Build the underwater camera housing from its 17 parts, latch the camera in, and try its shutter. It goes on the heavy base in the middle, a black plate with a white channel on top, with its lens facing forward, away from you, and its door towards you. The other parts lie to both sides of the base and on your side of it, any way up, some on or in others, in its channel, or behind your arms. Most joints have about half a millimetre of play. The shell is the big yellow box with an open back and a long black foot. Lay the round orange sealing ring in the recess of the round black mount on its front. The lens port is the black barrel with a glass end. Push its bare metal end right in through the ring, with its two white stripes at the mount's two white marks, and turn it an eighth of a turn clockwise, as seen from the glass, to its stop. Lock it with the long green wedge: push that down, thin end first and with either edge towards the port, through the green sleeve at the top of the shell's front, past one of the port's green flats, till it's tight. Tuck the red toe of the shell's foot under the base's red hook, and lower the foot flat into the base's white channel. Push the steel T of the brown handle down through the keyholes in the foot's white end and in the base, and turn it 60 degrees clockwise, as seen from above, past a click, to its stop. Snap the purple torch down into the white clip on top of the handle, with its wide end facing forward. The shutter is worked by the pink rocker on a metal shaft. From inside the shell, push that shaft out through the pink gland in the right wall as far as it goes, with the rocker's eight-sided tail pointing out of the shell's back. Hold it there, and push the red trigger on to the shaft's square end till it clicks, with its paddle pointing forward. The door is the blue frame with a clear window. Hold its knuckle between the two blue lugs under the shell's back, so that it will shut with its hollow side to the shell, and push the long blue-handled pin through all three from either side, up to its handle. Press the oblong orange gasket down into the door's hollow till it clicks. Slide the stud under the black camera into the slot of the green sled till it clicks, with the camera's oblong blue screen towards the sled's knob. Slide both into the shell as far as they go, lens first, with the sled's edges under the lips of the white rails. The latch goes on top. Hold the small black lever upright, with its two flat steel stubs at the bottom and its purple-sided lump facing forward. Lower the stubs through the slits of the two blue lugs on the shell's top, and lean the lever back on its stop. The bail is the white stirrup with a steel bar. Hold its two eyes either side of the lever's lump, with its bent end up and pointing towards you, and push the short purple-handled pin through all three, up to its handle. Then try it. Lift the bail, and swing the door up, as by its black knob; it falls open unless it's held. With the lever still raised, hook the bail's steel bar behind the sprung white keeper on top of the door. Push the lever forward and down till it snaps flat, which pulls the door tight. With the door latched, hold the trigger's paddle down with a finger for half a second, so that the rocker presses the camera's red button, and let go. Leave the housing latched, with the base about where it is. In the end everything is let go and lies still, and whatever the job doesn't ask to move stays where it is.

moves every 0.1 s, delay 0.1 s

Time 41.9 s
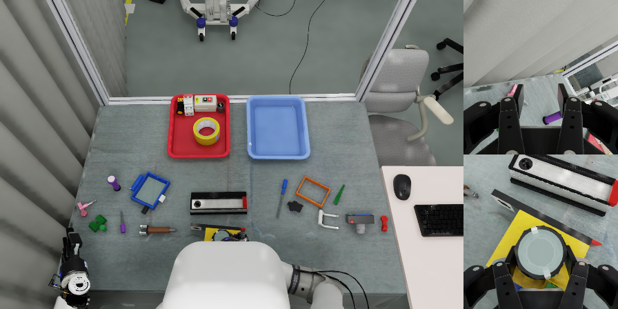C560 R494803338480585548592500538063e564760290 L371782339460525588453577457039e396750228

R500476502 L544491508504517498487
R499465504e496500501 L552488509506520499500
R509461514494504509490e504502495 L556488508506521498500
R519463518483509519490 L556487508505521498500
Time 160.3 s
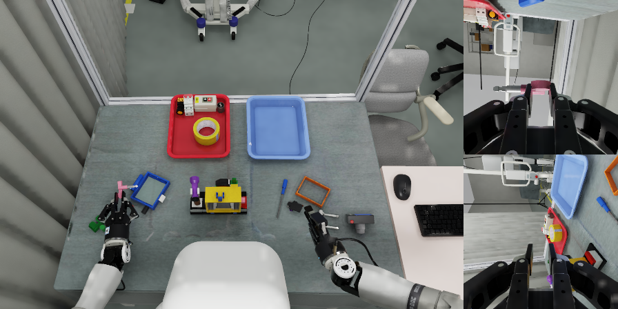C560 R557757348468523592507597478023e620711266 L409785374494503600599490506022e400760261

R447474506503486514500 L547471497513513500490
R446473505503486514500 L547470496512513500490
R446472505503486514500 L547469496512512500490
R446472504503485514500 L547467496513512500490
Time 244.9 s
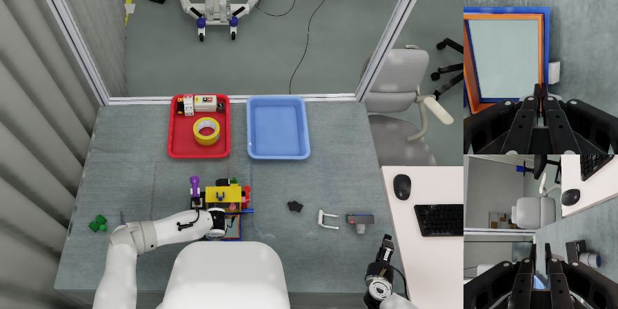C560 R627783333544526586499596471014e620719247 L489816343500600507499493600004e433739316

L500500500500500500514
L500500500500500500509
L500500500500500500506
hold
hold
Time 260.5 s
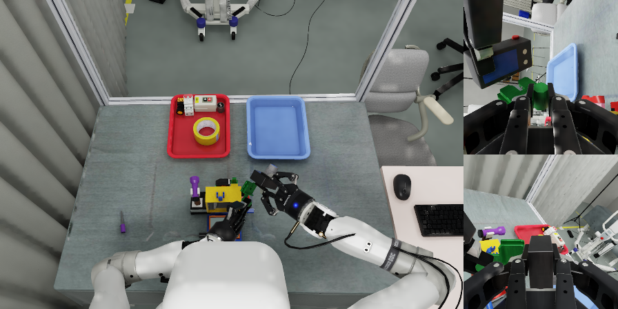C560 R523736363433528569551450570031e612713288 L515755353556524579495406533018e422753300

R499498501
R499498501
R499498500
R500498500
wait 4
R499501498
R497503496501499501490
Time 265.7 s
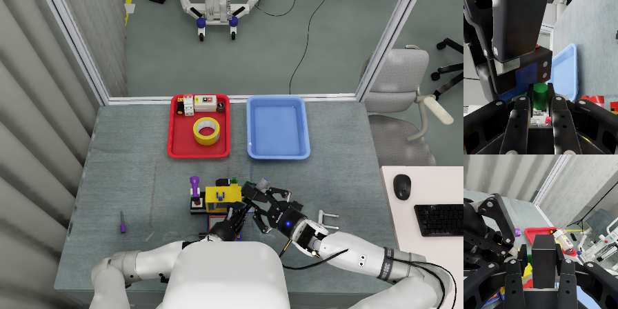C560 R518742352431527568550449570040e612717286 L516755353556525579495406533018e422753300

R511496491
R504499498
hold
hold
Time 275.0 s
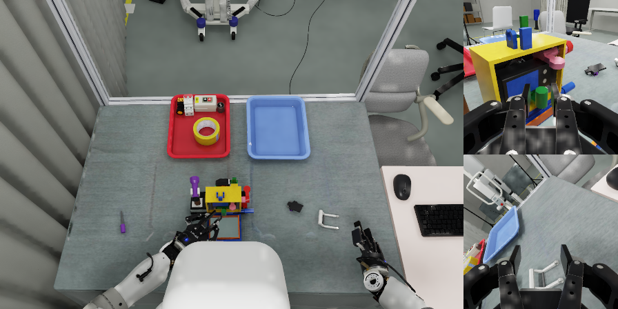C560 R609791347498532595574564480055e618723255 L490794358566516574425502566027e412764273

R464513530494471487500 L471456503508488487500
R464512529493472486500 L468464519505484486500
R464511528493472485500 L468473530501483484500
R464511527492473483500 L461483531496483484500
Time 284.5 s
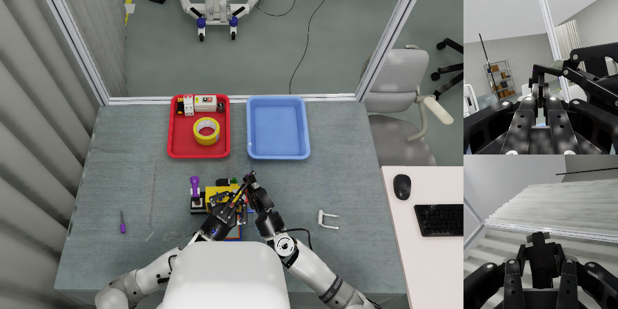C560 R514731363459455579475589537042e584759275 L512734357557476578419474552008e424763287

hold
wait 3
R500500500500500500514
R500500500500500500510
R500500500500500500508
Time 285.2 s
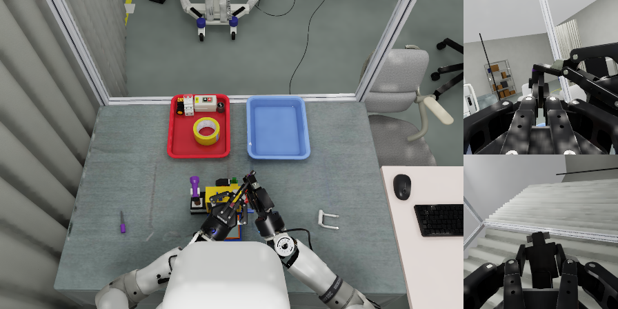C560 R514731363459455579475589537047e584759275 L512734357557476578418474552008e424763287

hold
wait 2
R503503495
R506506489
R510513482
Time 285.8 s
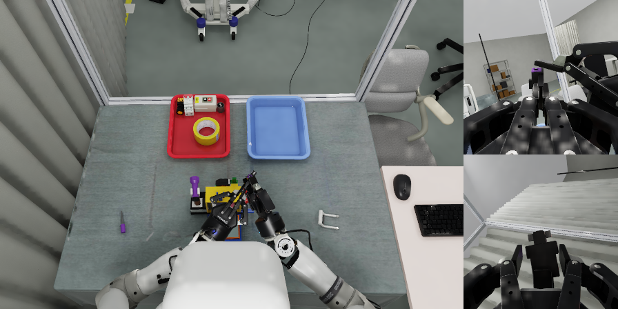C560 R514731361458455579474589538051e584758273 L512734357558476578419475552007e424763287

R513516477
R509512486
R504506496
hold
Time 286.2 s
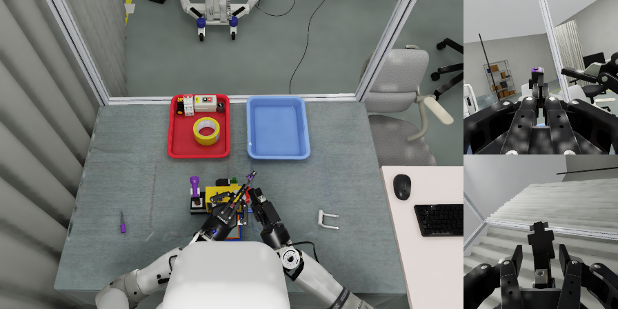C560 R517735355458455579474589537051e589758267 L512734357558476578419475552007e424762287

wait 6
R516500497 L496500496497505506494
R532501494 L493500492494510512494
R537502493 L485496488492513519494
R534501493 L483495483490516525494
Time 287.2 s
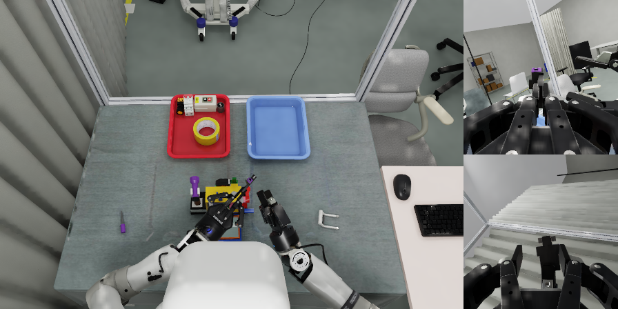C560 R526735353459455579474589537051e593755264 L511735354568490573429469563007e417758290

R501503486499495501505e502501485 L479492480493517527494
R470506479499490504505e483516488 L479491479494516527494
R459507476499488508500 L482493484495512521494
R459506476499488508500 L486492489498508515494
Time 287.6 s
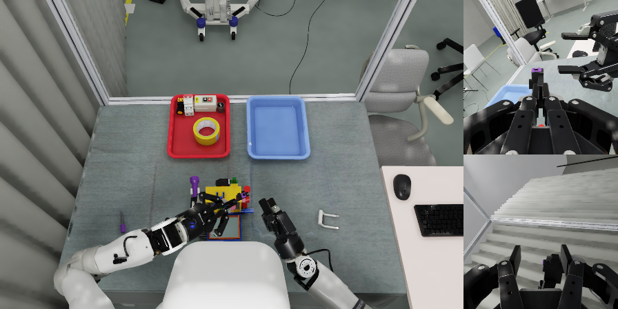C560 R523736346453453575467588534055e594755259 L503735345580529553461458582007e402742299

R467506481499491505500 L493496495499504508494
R475504486500493504500e480514491 L498496500
R487503493500496502500e486510492 L500499500
R497502499
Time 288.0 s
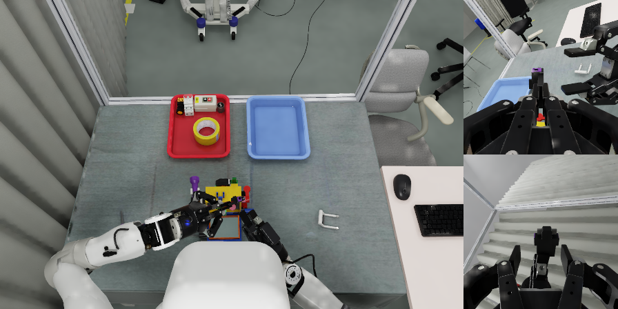C560 R511738339447450569457585529056e587760257 L501733343580537548470455584007e399736302

hold
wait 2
R498502503500501500500
R495503506
R491497511
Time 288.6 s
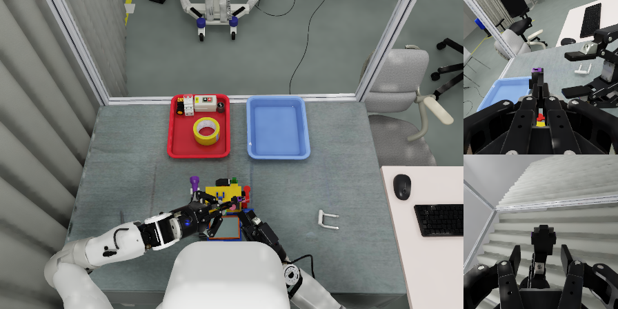C560 R510739340448450569457585529056e585762257 L501733343580537548470455584007e399736302

R489490514e483508507
R489488514e482508507
R491489513
R492491510
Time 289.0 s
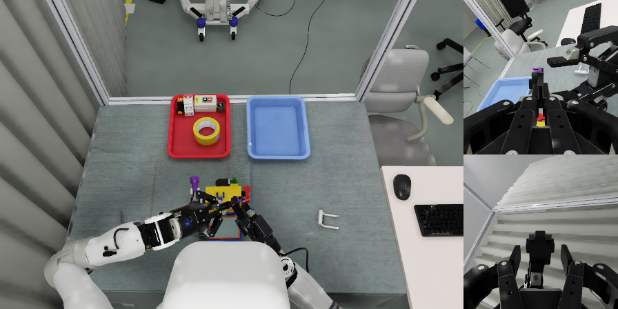C560 R506736345448450569457586529056e580764260 L501733343580537548470455584007e399736302

R495493508
R497497505500501501460
R499498503500501501460
R500499501500500500460
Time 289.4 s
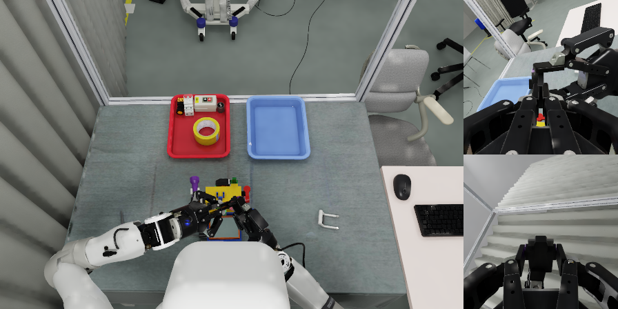C560 R504734347448450570456585529042e578765262 L501733343580537548470455584007e399736302

R500499500500500500460
R500499501500500500460
R500499501500500500460
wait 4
L500500499500500500514
L500500499500500500510
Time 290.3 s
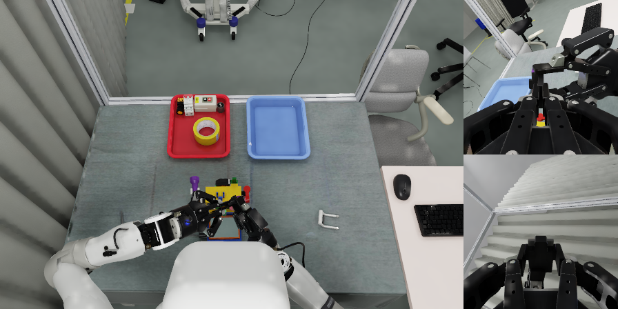C560 R504734347449450570456585529040e577765262 L501733343580537548470455584008e399736302

L501500499500500500507
L500501500
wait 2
L495498497
L489495493
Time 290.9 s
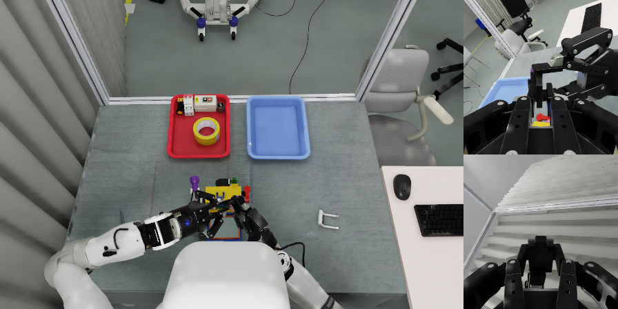C560 R504734347449450570456585529040e577765263 L500733342580537548470455584016e398736301

L481491490
L476489487
L484493493
L494499499
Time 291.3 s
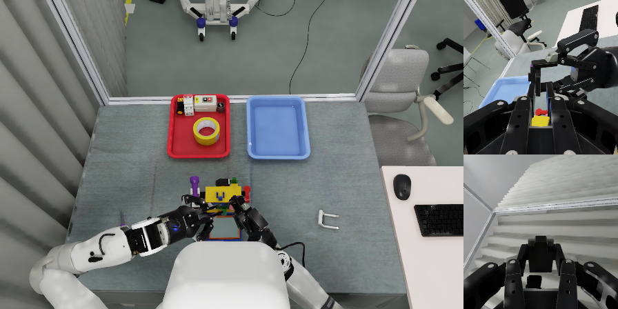C560 R504734347449450570456585529040e578765263 L494729338580537548470455584016e392733298

hold
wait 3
R509507504496500501490
R518514509491501503490
R528522513487502503490
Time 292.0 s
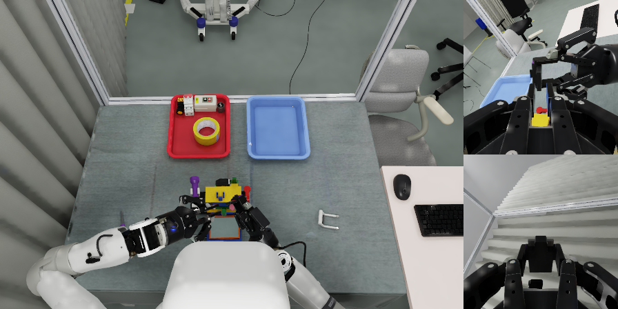C560 R507735349450452572455585525040e579764262 L493729338580537548470455584016e391732297

R534527515484502504490
R537529516484503504490 L509505506497501500507
R537529516484503505490 L518511512493502501507
R529523512487502504490 L530517517489504501500
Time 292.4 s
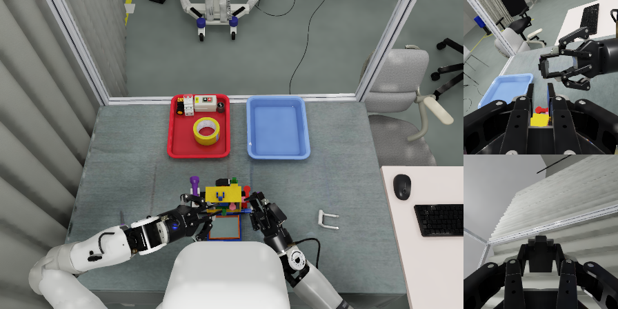C560 R521746355456466583448585507040e585761259 L495731340580539546471458586020e393733299

R521517508491501502490 L537519521486504501500
R511509504496500501490 L540521521485504501500
R504504501 L540520521486505501500
L532516516489504501500
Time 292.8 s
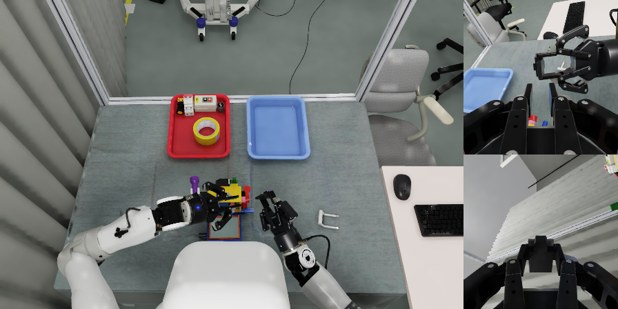C560 R528751358458473587445583499040e589759258 L509740348581549533476476594022e407735309

L524511512492502500500
L513506505495501500500
L506501501
hold
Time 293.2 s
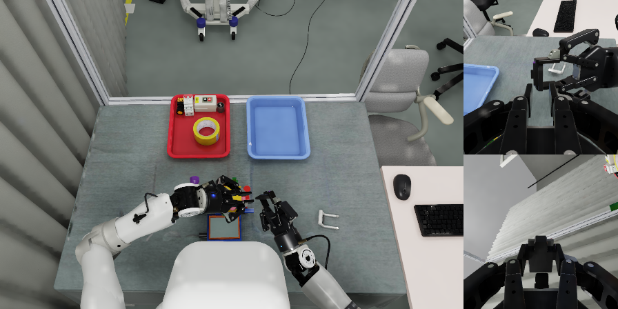C560 R528751358458473587445583499040e589759258 L517744352581552526478486597022e416735314

hold
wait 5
L509506503501501501500
L519512506
L520512505
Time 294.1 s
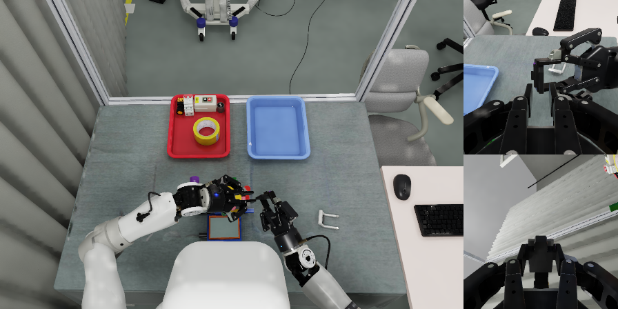C560 R528751358458473587445583499040e589759258 L519746353581553525479485597022e418736314

L517510504
L512507503
L509505502
L504502501500500500478
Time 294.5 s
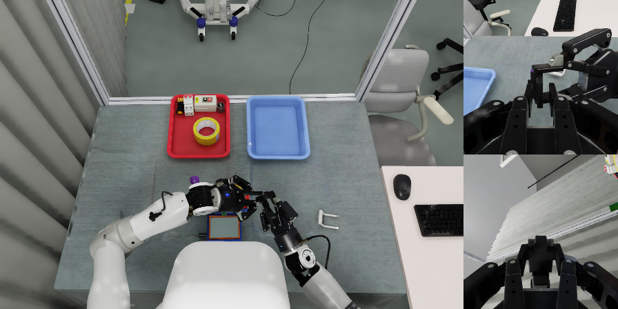C560 R528751358458473587445583499040e589759258 L525750354581553525480485597022e424737316

L501500500500500500478
L500500500500500500489
L500500500500501500493
L500500500500501500493
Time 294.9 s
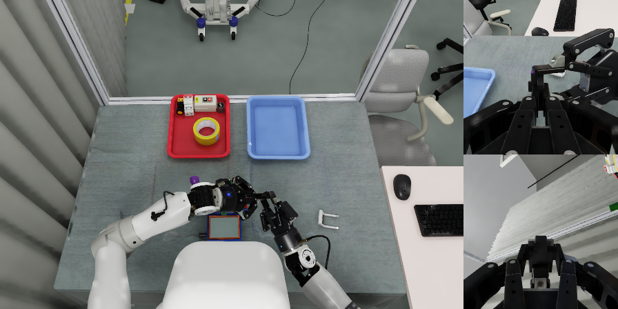C560 R528752358458473587445583499040e589759258 L526750355581553525480485597008e425737316

L500500500500500500493
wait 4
R500500500500500500514
R500500500500500500510
R500500500500500500508
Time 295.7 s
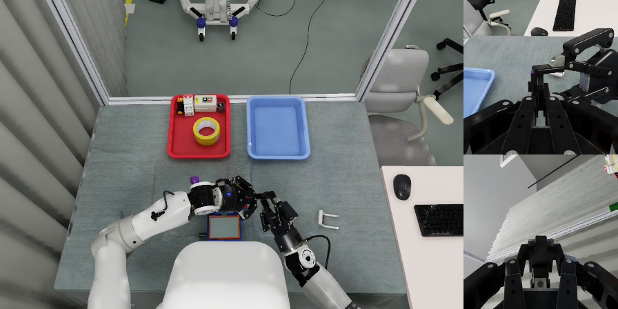C560 R528752358458473587445583499045e589759258 L526750355581553525480485597008e425737316

hold
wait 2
R503501494
R506503488
R509507479
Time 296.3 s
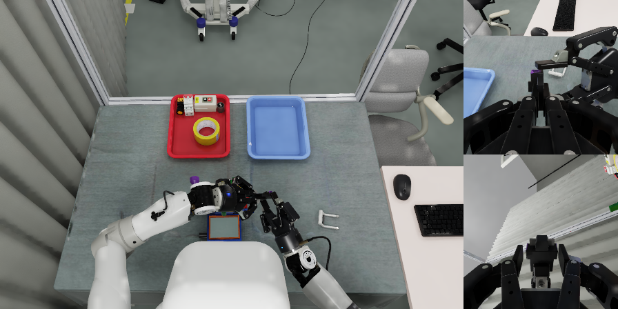C560 R529752356458473587445583499049e590759256 L526750355581553525480485597008e425737316

R512509474
R508507483
R502503495e499501492
Re497502497
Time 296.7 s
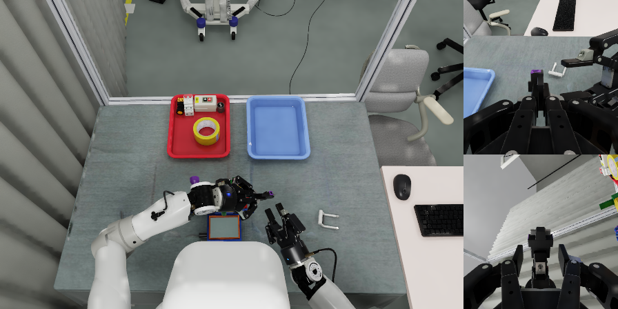C560 R533754349458473587445583499049e593757250 L526750355581553525480485597008e425737316

R498500499
R498500499
R498500499
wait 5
R514506499498504495500 L492506505498501508493
R528511498497507490500 L483512511496502516493
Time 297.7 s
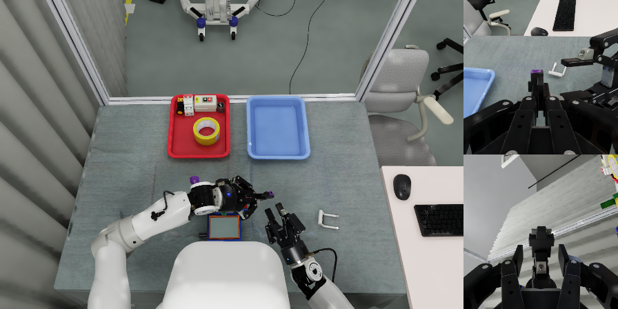C560 R533755349459474587446584499049e593756249 L525751355580556524481486597008e425736317

R544516497496511484500 L474514519495503524493
R553520497495514481500 L468517521494504530493
R556521495494514480500 L466515522494504531493
R556520494493514479500 L465515521494504531493
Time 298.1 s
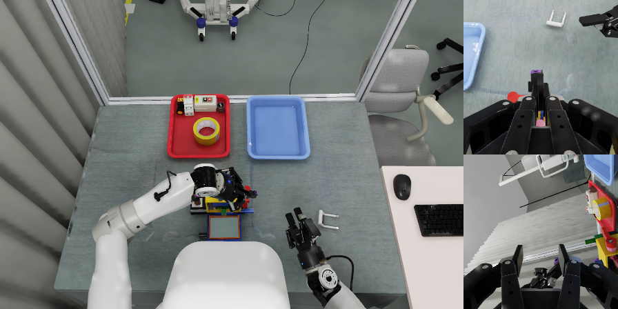C560 R551762348470489595466594501049e600749243 L513760361554583514491490599008e429725323

R556519494492513479500 L463515520493503531493
R556518494492513480500 L463515518493503531493
R557517493493514479500e511481488 L471512513495502525493e530472508
R557517492493514479500e509483489 L478509508496501518493e525476505
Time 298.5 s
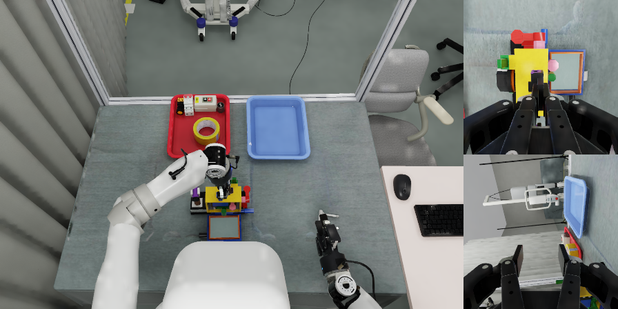C560 R574769345489506599495600493049e608740238 L497768368512599502499498600008e440714327

R558517490492514480500 L486502507499501510493
R557515490491513480500 L498498503
R558514490491513480500
R558513490491514480500 Le500494501
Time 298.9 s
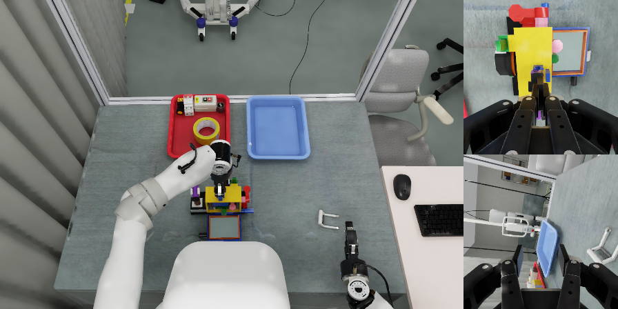C560 R598777340513519597521595479049e611733235 L493769370500600500501500600008e446709328

R557513489490514480500 Le500494501
R556511488490513480500 L499498502
R546507490493510484500
R534505493495508489500
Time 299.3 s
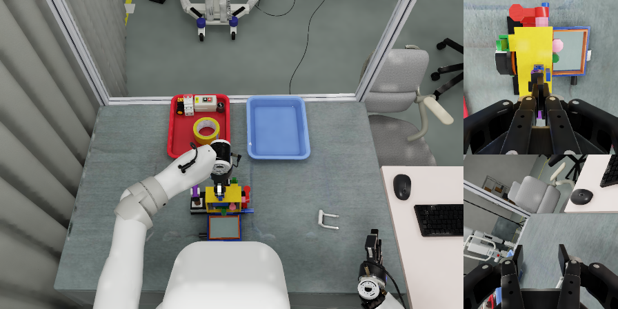C560 R621782335538526589540582459049e614729235 L493769370499600500501500600008e446708329

R518502497497504494500
R506498501
R502497502
R502498502
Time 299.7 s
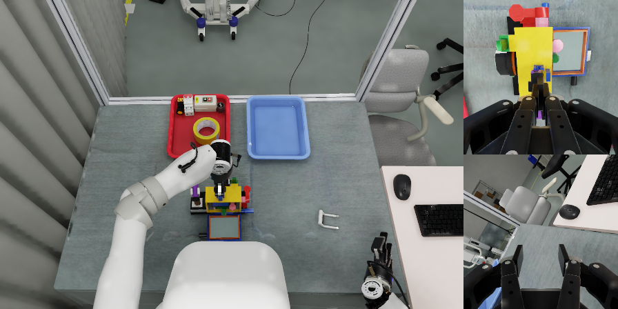C560 R627784333544526586544577454049e614729236 L493769370499600500501500600008e446707329

R502498502
R502498501
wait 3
L500503500500499499493
L500506501
L499505500
L499505500
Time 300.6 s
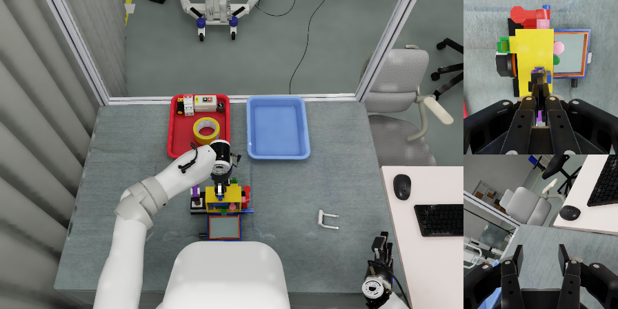C560 R627783333544526586544577454049e614728236 L493770371501600500500500600008e446708329

L499505500
L499505499
L499504499
L499505499
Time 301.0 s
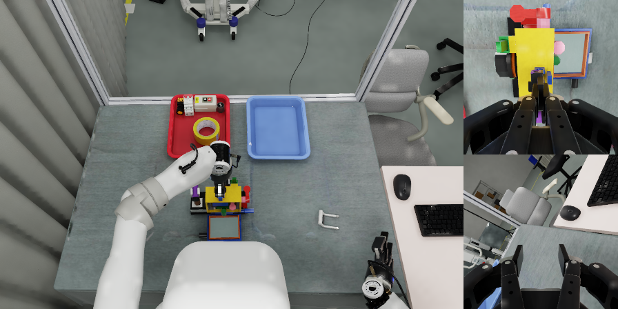C560 R627783333544526586544577454049e614728236 L493771371501600500500500600008e446708329

L499505500
L499506500
L500507499
L500507499
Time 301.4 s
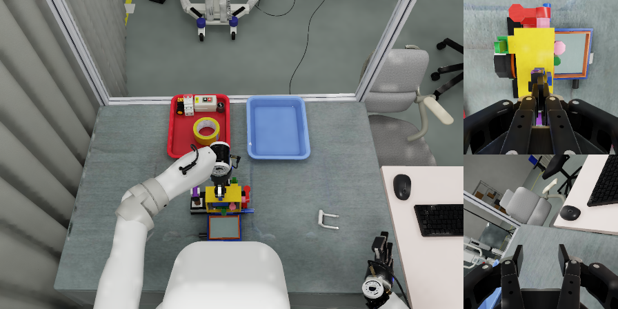C560 R627783333544526586544577454049e614728236 L493773371501600500500500600008e446709328

L499505499
L499505499
L500505500
L500503500
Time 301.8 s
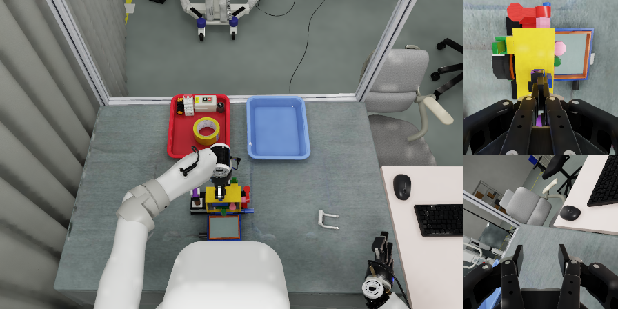C560 R627783333544526586544577454049e614728236 L493774371501600500500500600008e446710328

L500500500
hold
hold
hold
R492507508494494498480 L500501498507500500493
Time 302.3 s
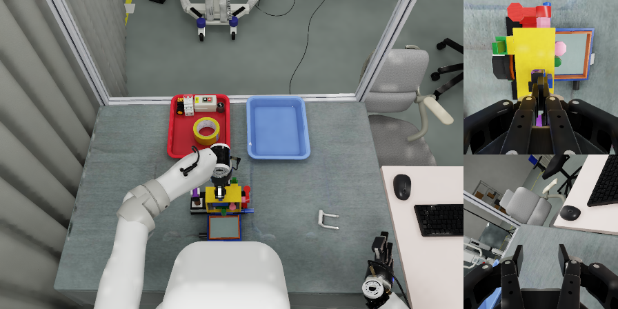C560 R627783333544526586544577454049e614728236 L493774371500600500500500600008e446710328

R484514516488488496480 L500501496513500500493
R476519524483481493487 L500501494514501499493
R470523529479477491500 L499502495514501500493
R469521530477477491500 L499502494514500500493e483497499
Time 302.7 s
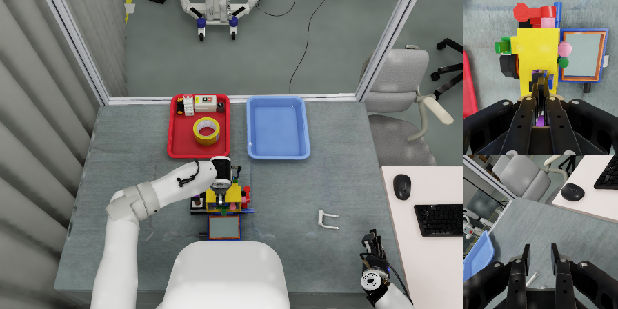C560 R619791340528543586560563450030e616728243 L494774370500598519500481598008e438710328

R468518529477477491500 L500503494515500500493e486497499
R468515527477478491500 L499503495515501500493
R467514526477480492500 L500503494514501500493
R479506519488489496500 L500503496508501500514
